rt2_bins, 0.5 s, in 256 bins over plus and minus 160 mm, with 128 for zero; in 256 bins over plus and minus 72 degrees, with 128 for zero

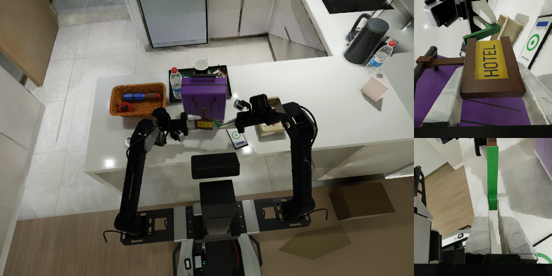R 384 -79 147, 8 92 -37, 89 -24 -40, 10. L 412 29 144, -6 -100 1, -40 2 -92, 58. Camera -141 27 1065, 46 -3 -89, -10 -100 -2

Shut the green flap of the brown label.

0 128 138 122 126 129 129 255 128 128 128 128 128 128 210
